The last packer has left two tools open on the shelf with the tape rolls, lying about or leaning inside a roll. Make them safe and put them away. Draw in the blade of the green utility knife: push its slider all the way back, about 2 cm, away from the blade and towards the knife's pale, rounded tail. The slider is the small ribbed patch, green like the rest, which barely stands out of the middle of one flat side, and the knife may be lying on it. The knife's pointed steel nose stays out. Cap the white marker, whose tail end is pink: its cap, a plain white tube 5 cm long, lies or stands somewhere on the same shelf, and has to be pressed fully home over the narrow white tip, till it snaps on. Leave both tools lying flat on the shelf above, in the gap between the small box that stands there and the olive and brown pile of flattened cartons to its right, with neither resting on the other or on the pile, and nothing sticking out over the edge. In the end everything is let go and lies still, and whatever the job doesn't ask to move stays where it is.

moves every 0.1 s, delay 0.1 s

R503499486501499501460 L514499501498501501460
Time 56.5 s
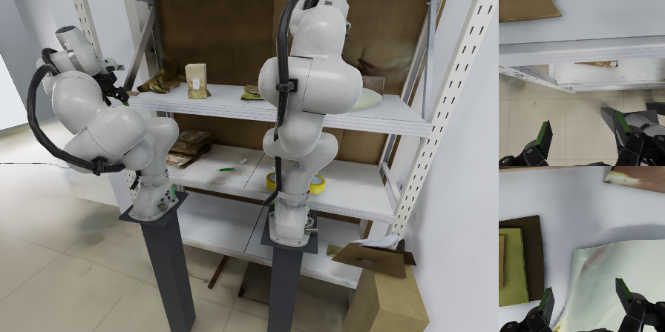C528 R577537523511588547598500478087e533525385 L350572521507588547598503480087e405561396

R507498471501498503460 L527499502496502502460
R509499460502497504460 L536498503495502503460
R504500475501498502461 L523499502497501502460e514496503
R504502479501498501471 L523499501497502501470e516496503
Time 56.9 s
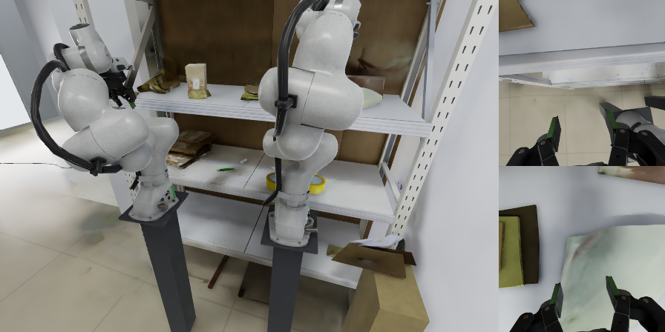C528 R580536511506587549598504481055e533532380 L361571522505590542597505477057e406561396

R506502474501498502481 L527500500496502502479
R509501463502497504491 L535500501495502503488
R504502474502498502500 L524499501497501502500
R505504479501498502500 L524500499498502501500
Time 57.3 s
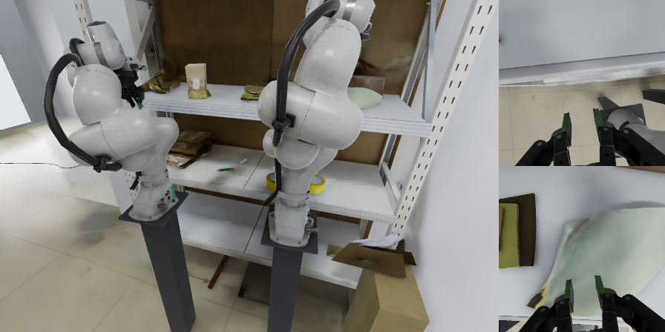C528 R583536500501586552598508484035e532539374 L372571522503593537596507474036e410560397

R506507475501498502500 L529501499497502502500e507503500
R509506463502497503500 L537501499496502503500e508502501
R505504474502498502500 L523501499497501502500
R505509480501498502500 L522501498498501501500
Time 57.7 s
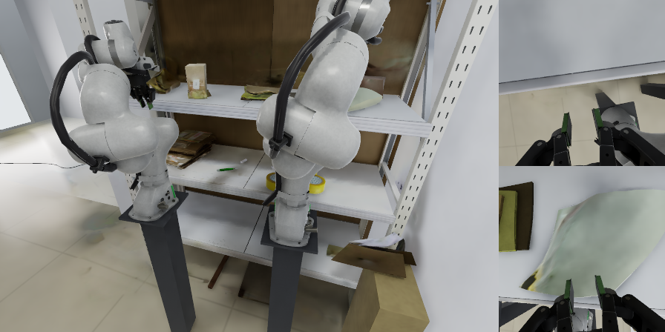C528 R585538488497584554598512487035e532547370 L383572522501595533595509471036e410561397

R507515478501497503500 L529502497497502501500
R509517467502497504500 L537502497496503503500
R505511476502498502500 L523501498498502502500
R505515483501498501500 L522502497498501502500
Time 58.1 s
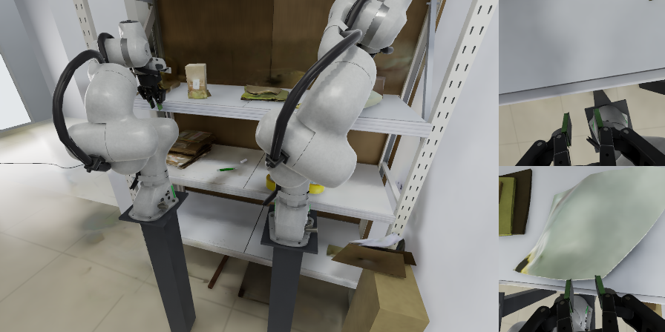C528 R588543478491583556598517491035e530555367 L395572521500596529594510467036e409562397

R507522484500498502500e486510499 L528504495498502502500
R509527475502497504500e482515499 L536505494497502503500
R505517482502498502500 L522502495
R505519487501498502500 L521503494499501501500
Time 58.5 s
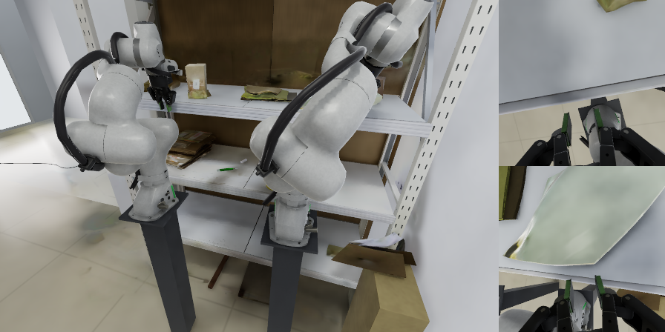C528 R591552470486581557598520495035e526560366 L405574519498597526593512465036e407563396

R507525489501497503500e489505502 L527505493499502501500e486502498
R510533484502496504500e484507503 L536507490498502503500e481502497
R506521487 L524504493
R504521490501499502500 L521505493499502501500
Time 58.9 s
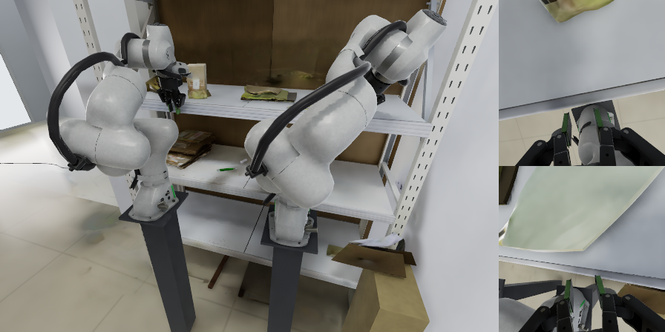C528 R594562465481580557597524499035e522562366 L417576516496597524591514462036e403564395

R506526491502497503500e487500504 L524507492499502501500
R509536488503496504500e485499506 L532509489499502503500e483500499
R506523491 L522505491e478497500
R504522494501499501500 L521506490500502501500
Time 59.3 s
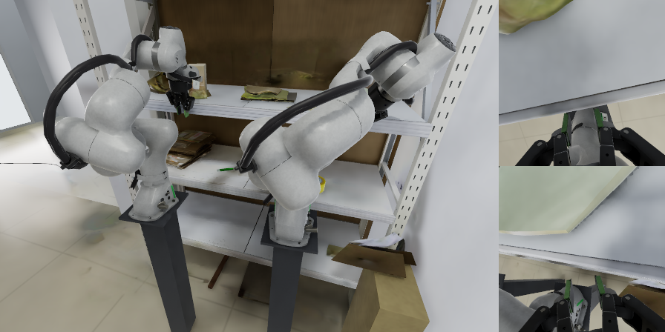C528 R597573461475577559596529503035e517563368 L426579513494597524590516459036e399565395

R505528494502498502500e490496505 L523509489
R507537492503497503500e490495506 L529512487501502502500e482501500
R505524493 L519508491e481497502
R502522495502498501500 L519508489501502500500
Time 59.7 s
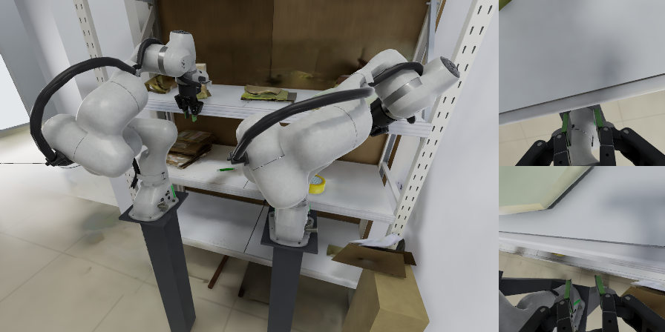C528 R599584458471575560595531506035e514562369 L436582508493597525588518457036e392565395

R503529496503497502500 L522511486501502500500
R505539495504497503500e497495503 L528514484502502502500e480499503
R504524497e495489506 L519509490e481494504
R502523497501499500500 L518509489501501500500
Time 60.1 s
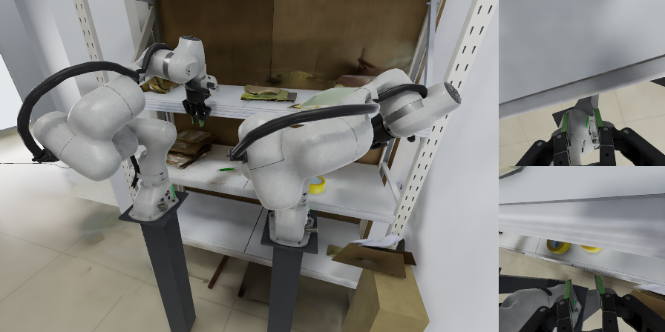C528 R600596457467571562593534511035e513563369 L445586503492596527587520455036e384565395

R500528498502498500500 L521513486502502500500
R501539499504498502500 L526518483504502501500e481499504
R502525499503499501500 L517512489e482493506
R502523502502498500500 L517512488501501499500
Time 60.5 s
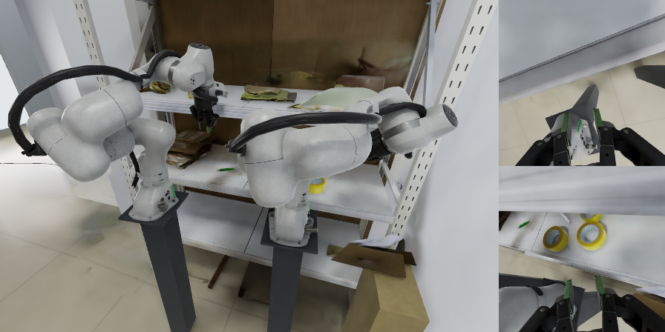C528 R600607456464568564593535515035e513562370 L453591497492595530586522453036e378565397

R501529505502497500500 L520517486502502500500
R501539507503497501500 L525522483505502501500e488498504
R502525505 L517514488503501500500e488493506
R501521508501498500500 L516515490502502499500
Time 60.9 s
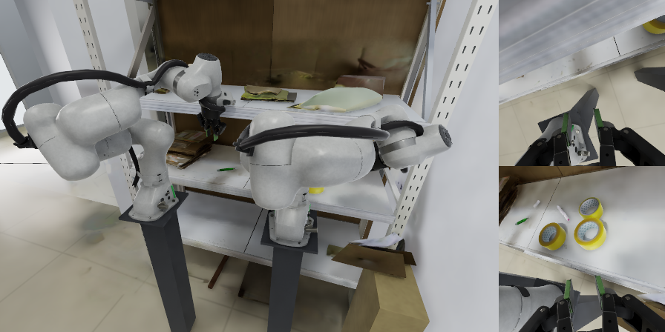C528 R600619458462566565592535519035e516562368 L461598491493594535584524452036e373563398

R500525513502496500500 L519521491502502499500
R500534519502496500500 L524528489505501500500
R503522513 L515519492e499494502
R501517515501498499500 L515518496502501499500e499490504
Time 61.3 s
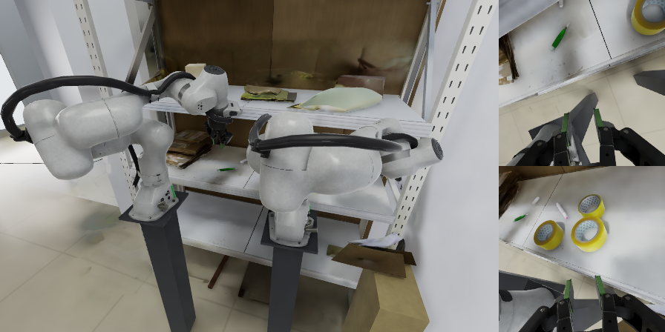C528 R600629464459564565591534524035e524563366 L468606488494592539584526452036e371562399

R499520520501497499500 L517524498502502498500
R499527529502496499500 L520532498504501499500
R502518520501497499500 L513522499503500499500
R503514518500497499500 L514519503502500499500
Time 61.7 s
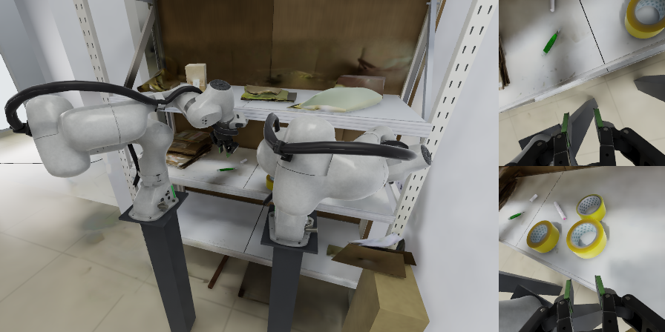C528 R600637474456563564590532529035e534564363 L474616487496590543583527451036e373560399

R500516521500497499500 L516522506502501498500
R498521532501496499500 L519531507503501498500
R501515523 L512521505
R501512520500498499500 L511518508502501499500
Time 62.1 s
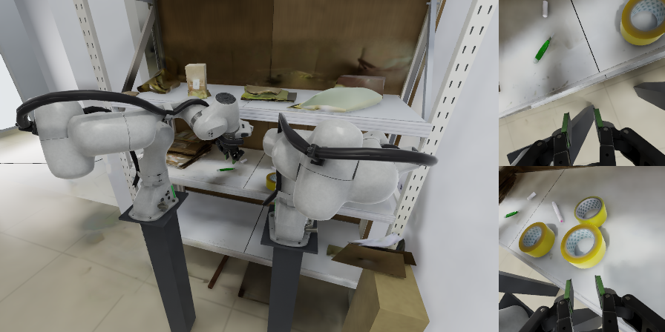C528 R599643484454563562589531534035e547565362 L480625490498589546583527452036e378561398

R499513523500497498500e528510500 L514521512502501498500
R496517534500496498500e541513502 L517528518502500498500
R500511526 L512519514
R500510522500498499500 L512516513501501499500
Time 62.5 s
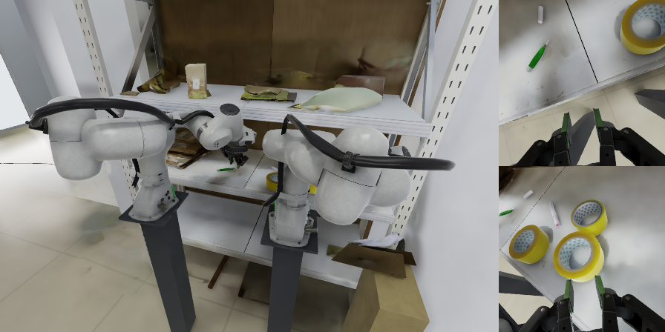C528 R598648495452564560588529538035e560568363 L485633496500588548584526452036e387561396

R497510523501498497500 L512519515502502498500
R492513534501497497500 L512525523502501497500
R497509526 L509517517
R497507524500498499500 L509514516501501498500e524504499
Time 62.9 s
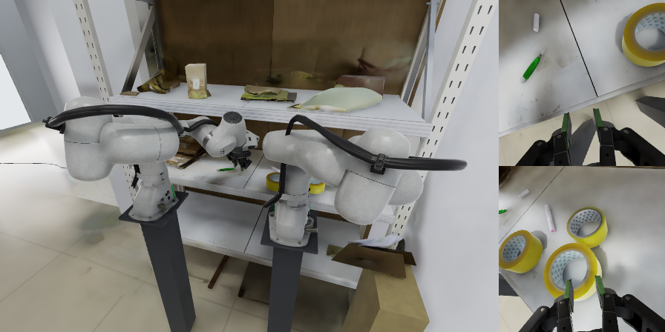C528 R596651505452565559587526542035e573570366 L489641503503586550584525452036e397561396

R494506525501498497500 L509517518502502497500e524506500
R488507534501497497500 L509522527502501497500
R494506525 L507515521
R494504523500499498500 L507512519500501497500
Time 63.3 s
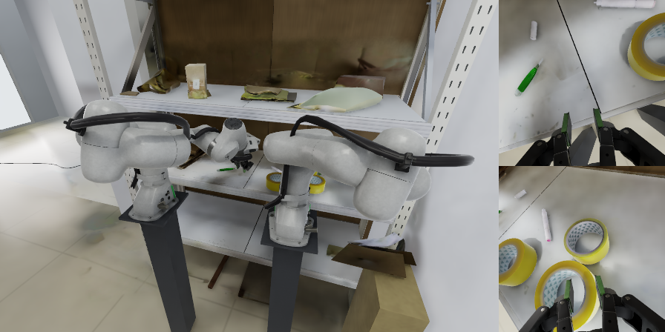C528 R592654516452566558586523545035e586572372 L492647512506585552584524452036e407563396

R490502524501498497500e523507514 L505514520501502496500
R482501533502497496500e531507521 L502518529502502496500
R491502525 L504513520
R490502521500499498500 L505511520501501497500
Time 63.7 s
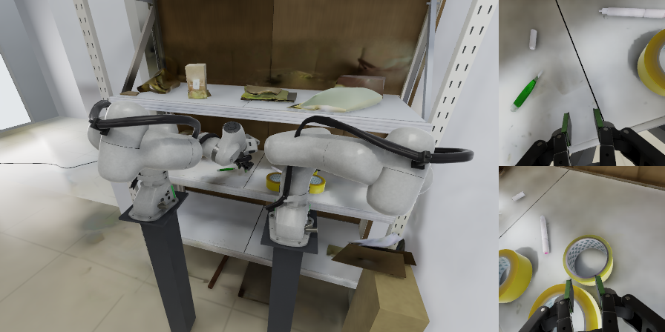C528 R587654527453567558585518549035e597573380 L493652521511584554585521451036e418564398

R485500520501499497500 L502512522502501496500
R477499528501498496500 L499515531502501496500
R485501521500498497500 L502511523
R486503517500498497500 L504508523501502497500
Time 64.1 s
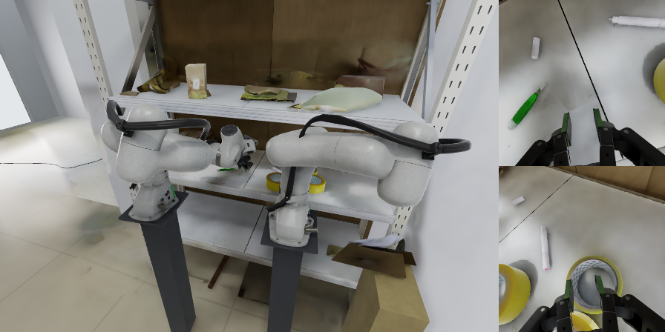C528 R579654536454568557584514552035e606572389 L493657531515582555585518451036e429567402

R481502515501499497500 L501509526502502495500
R470502519502498497500 L497512535502502495500
R480502515501498497500e517497525 L501510525501501497500
R483504511500499497500 L503506523500502497500e517520508
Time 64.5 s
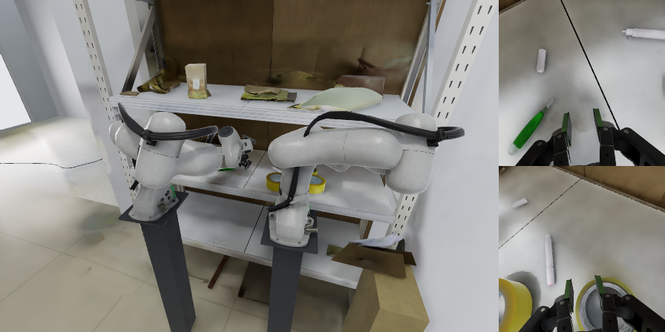C528 R570654543454569556583510555035e613570400 L493660543520580556585514449036e438575405

R479505507500499497500 L500503525501502496500
R467505509500497497500 L497505536501502495500
R479504509500498498500 L499505526500502497500
R483504508500499497500 L501502524500503497500e523499518
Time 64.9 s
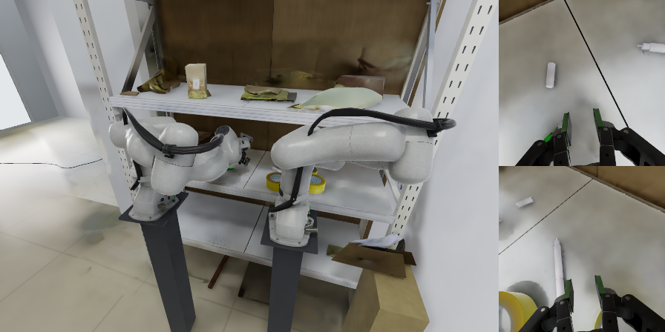C528 R560656546455571555581507558035e618569410 L492662554526578556585510448036e446582411

R479506503500499497500 L499497526500503495500e524495521
R469506503499498497500 L496499534499502495500
R478505506 L499501527499502497500
R485504505500499498500 L501499520500502497500
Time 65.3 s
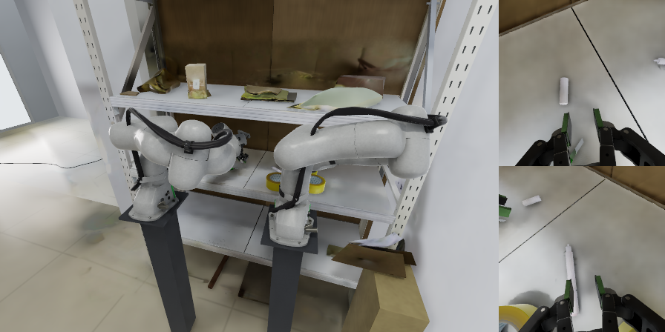C528 R550658547456573553580505560035e622571418 L491661566532577555583505445036e455582418

R487503502501499497500 L500498514501502497500e512491515
R484503501 L497499516500502497500e515484519
R487503503 L499499516500502497500
R491502503500500499500 L500499512
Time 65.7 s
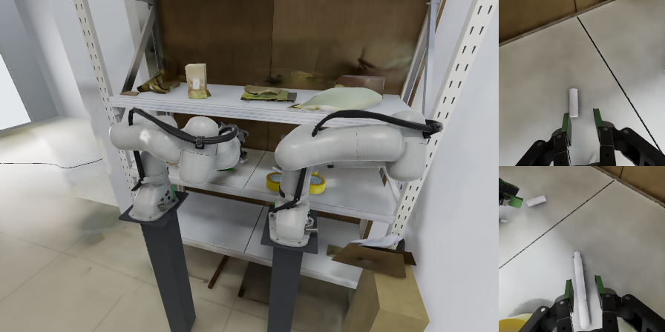C528 R544659548458573553580502560035e623575421 L490660572536575555582502443036e460581424

R493502502 L499501506e506494508
R494502501 L500500505500501499500e506490509
R494501501500500499500 L500499508
R494501501 L499500509
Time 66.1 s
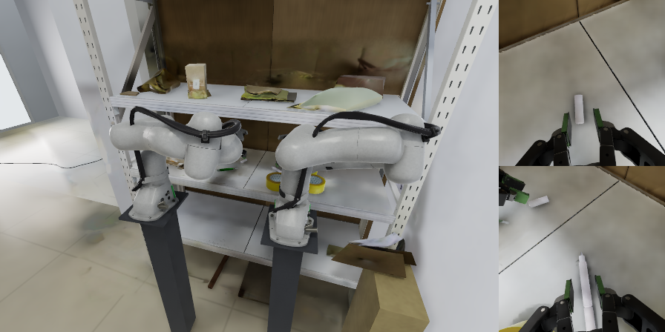C528 R542660548458574553579501561035e624578422 L490660575538575555581501442036e463579428

R492501501500499499500 L500501507500501499500
R495501502 L501500503e503494506
R498501501 L500500502e503493505
Re501496503
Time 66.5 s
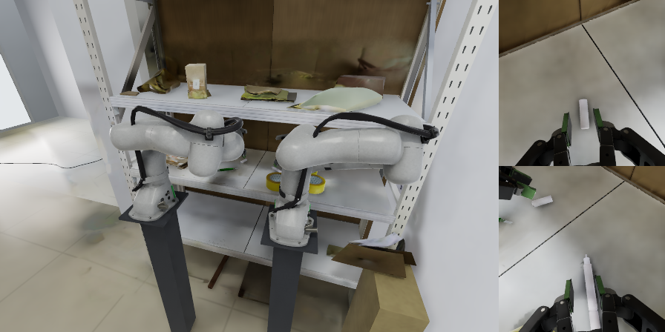C528 R540660548458574553579500562035e624579423 L489660577539575554581500441036e465578431

Re500496503
hold
hold
hold
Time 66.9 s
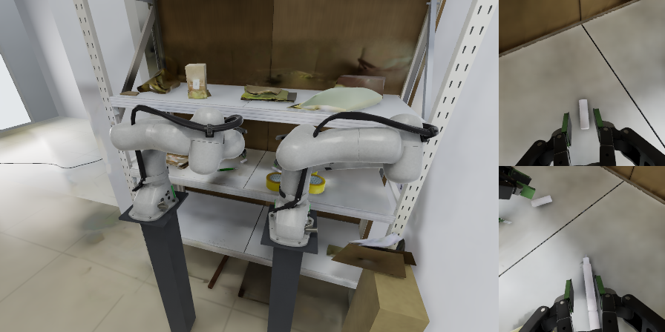C528 R540660548459574553579500561035e624578424 L489660577539575554581500441036e465577432

hold
R503509501 L502509501500502499500
R505516502 L504517501500504499500
R505518503 L503519502500504500500
R502512503 L502512503500503500500e506500510
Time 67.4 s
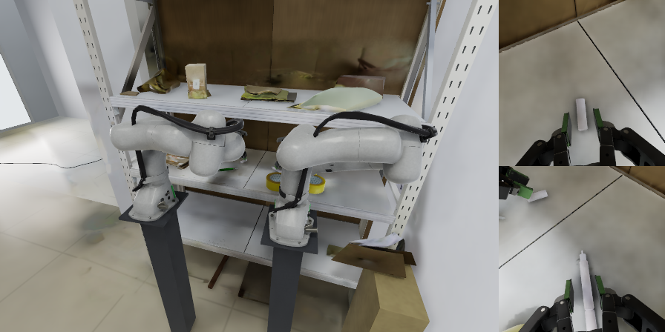C528 R542665549459574553579500561035e624580425 L490665577541574553579500438036e466579433

R501509501 L503508501e505491510
R500508501 L502508501
R498508501e502502508 L501508502
R498508502e502500510 L501508501
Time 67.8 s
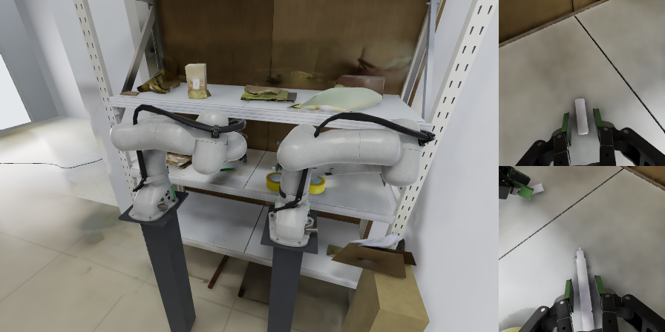C528 R542668549459574553579500561035e625583427 L491669577542574552578500437036e467579435

R499508502 L500507501
R500507501 L501507501e504495507
R499506500 L501507501e504492509
R500506499 L500507500
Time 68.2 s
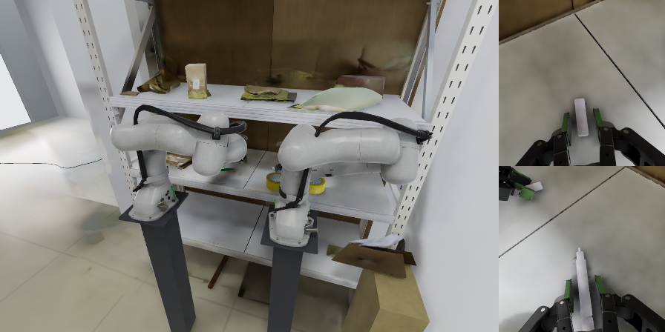C528 R541670550458574554579500561035e625583429 L491670578542574553578500437036e468580436

R500506499e501500504 L500507500
R500506498e501498504 L499507499
R500506498 L499507498
R500506498 L499507498
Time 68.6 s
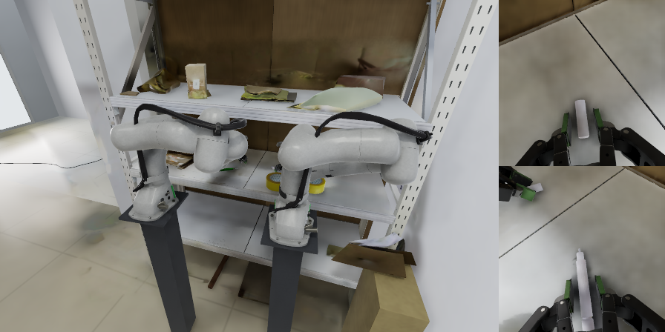C528 R541670550458573554579500561035e625583429 L492670578543573553578500437036e468578437

R500506498 L499507498
R500506498 L499507498
R500506498 L499507498
R500503498498501499464 L499503498499500501464
R500499498498501499464 L499500498499500501464
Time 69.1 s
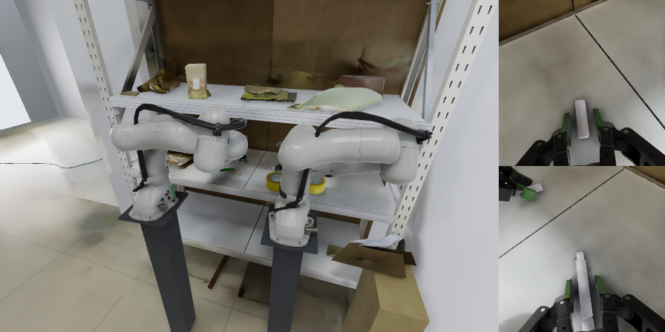C528 R541670550458573554579500561034e625583429 L492670578543573553578500437034e468578437

R500499498499500499466 L499500498499500501466
R500500498499500500476 L498501499499500501475
R501500500500500500485 L499501499499500500485
R500500499500500500486 L499501499499500500485
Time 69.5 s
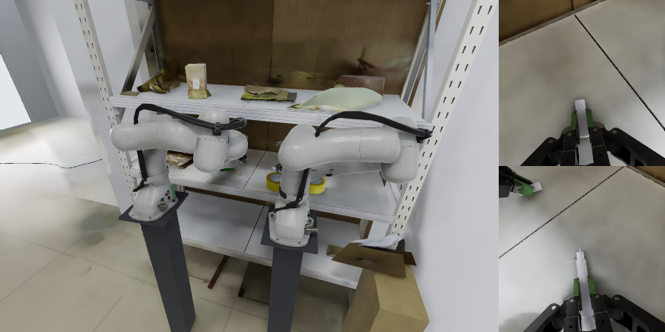C528 R541670550459574553579500561014e625582429 L492670578542574553578500437015e468578437

R500500499500500500486 L499501499499500500485
hold
hold
hold
hold
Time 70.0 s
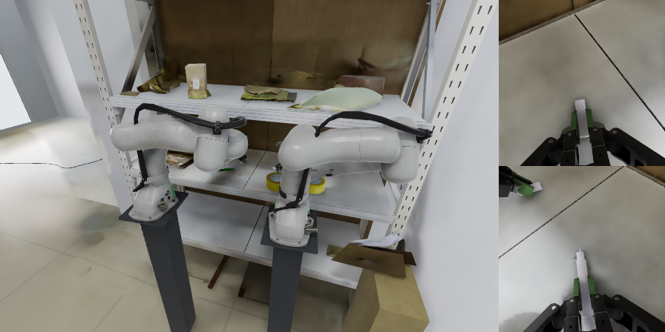C528 R541670549459574553579500561014e625581428 L491670578542574552578500437015e468576437

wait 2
R500486501504500503490 L499487500
R500472501507500506490 L499473500
R503474496511495500490 L507472494500506499490
R505487490512491492490 L514484487500511499490
R503492490512490491490 L513493486501513499490
